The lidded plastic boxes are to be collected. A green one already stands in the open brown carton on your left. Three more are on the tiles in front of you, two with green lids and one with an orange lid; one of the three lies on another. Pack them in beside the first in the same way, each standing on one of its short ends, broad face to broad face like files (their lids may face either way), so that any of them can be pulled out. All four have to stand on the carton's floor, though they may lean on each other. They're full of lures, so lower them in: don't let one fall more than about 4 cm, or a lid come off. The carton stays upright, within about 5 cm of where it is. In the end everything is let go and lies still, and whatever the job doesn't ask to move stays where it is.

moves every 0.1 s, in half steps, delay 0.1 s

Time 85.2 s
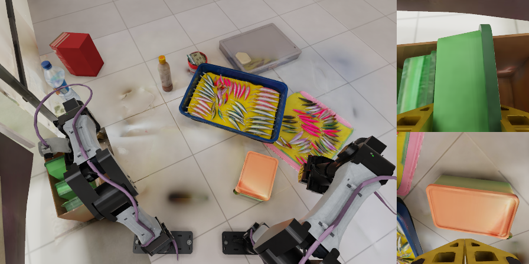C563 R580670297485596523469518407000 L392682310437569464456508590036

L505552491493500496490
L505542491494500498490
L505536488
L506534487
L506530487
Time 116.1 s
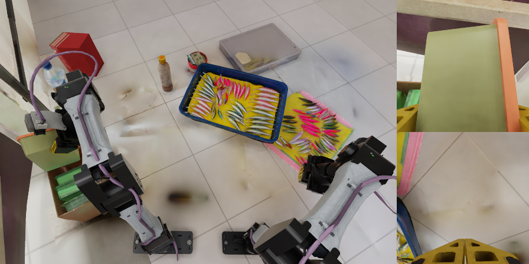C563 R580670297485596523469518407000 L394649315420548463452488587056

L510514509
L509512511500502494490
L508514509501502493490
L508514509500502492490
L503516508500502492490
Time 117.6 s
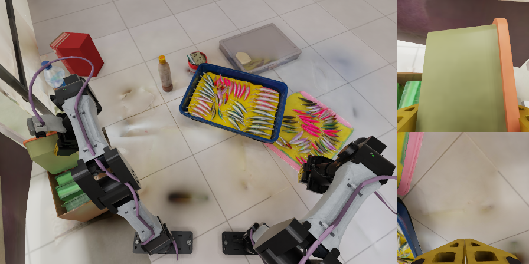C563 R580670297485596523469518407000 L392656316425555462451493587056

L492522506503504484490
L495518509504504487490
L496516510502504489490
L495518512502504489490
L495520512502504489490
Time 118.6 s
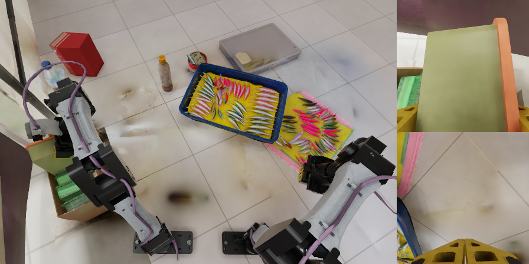C563 R580670297485596523469518407000 L389662316431561462451500587056

L502500507504502496490
L502500507504502496490
L502500507504502496490
L502500507504502496490
L502500507504502496490
L502500507504502496490
L502500507504502496490
L500500506
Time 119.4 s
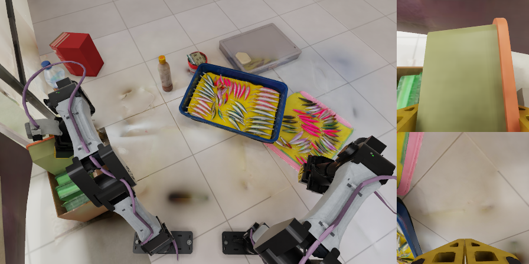C563 R580670297485596523469518407000 L389662317431562463452499588056

hold
hold
hold
hold
L499510504
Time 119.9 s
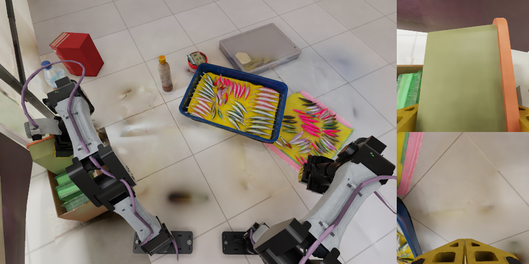C563 R580670297485596523469518407000 L389662317432563463452499588056

L498520506503500500490
L496540504501500496490
L496558502498500493490
L497574497492500491490
L500582497488500489490
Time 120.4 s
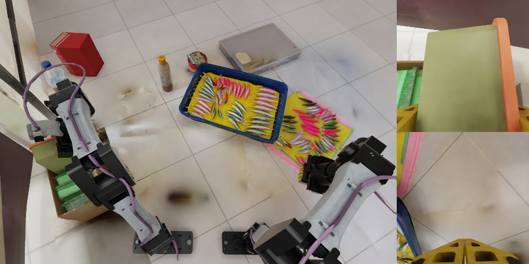C563 R580670297485596523469518407000 L388668317433565463452501588056

L503582497487500488490
L504576496485500490490
L502554494490500494490
L504544493491500495490
L505540491494500495490
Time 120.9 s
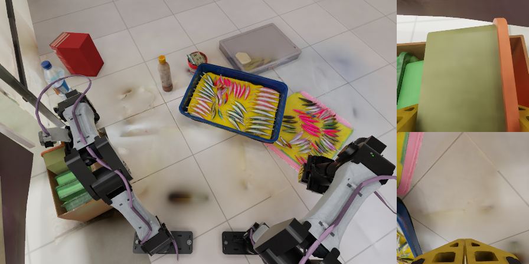C563 R580670297485596523469518407000 L388681317437565458452510587056

L505532491494500495490
L506534487494500495490
L508534485494500495490
L508534485
L509532487
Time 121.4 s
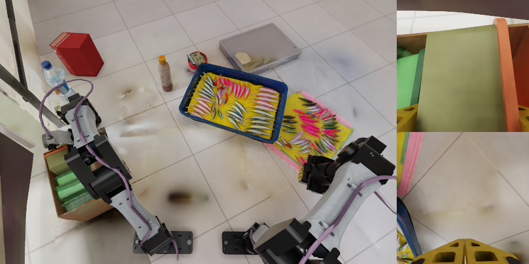C563 R580670297485596523469518407000 L388685317438566458453511587056

L508526488
L508526488497500497490
L509526487
L509524487
L509518487
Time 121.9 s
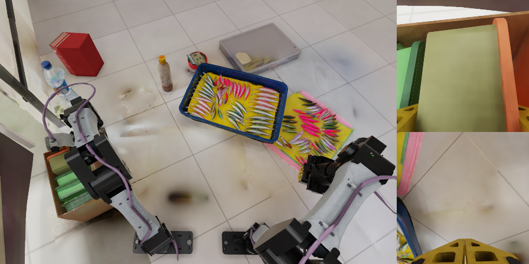C563 R580670297485596523469518407000 L388689317438566458453511587056

L508516485
L509516487496500496490
L510514485496500496490
L512514487494500495490
L512514487494500495490
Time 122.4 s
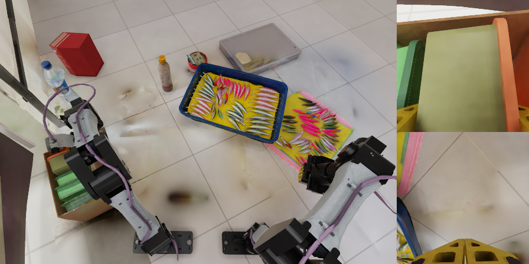C563 R580670297485596523469518407000 L388689317437566458452510587056

L512514487494500495490
L512514487494500495490
L512514487494500495490
L512514487494500495490
L512512487494500495514
L512510487494500495509
R500500500500500500516 L515504484493500493507
R500500500500500500516 L517498483494500492500
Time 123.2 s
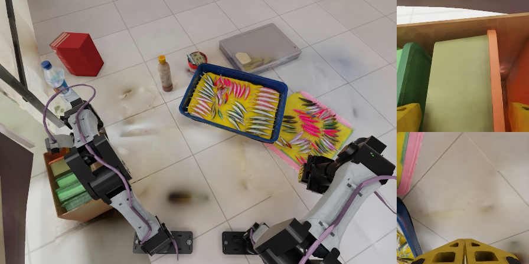C563 R580670297485596523469518407004 L388689316437565458452510587065

R500500500500500500528 L523480477491500489500
R500500500500500500516 L528464469489500488500
R500500500500500500524 L532434470491502489500
R500500500500500500517 L533408478494504492500
R500500500500500500509 L525410490
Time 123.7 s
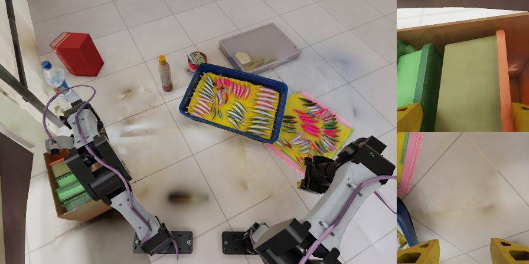C563 R580670297485596523469518407047 L390685312440565453452518586065

R500500500500500500516 L530402500509512502506
R500500500500500500516 L540404503512518505506
R500500500500500500509 L544408507513522506500
R500500500500500500517 L560416502515528508514
R500500500500500500516 L566434495513530506514
